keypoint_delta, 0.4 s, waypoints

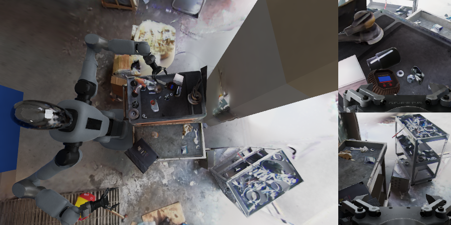R -364 1132 -405, 79 58 17, 21 0 -98, 102. L -56 1168 493, 48 71 -52, -72 -2 -69, 102. Camera 1305, 0 98 18, 100 0 0

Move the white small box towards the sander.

L595493495412546557457540493
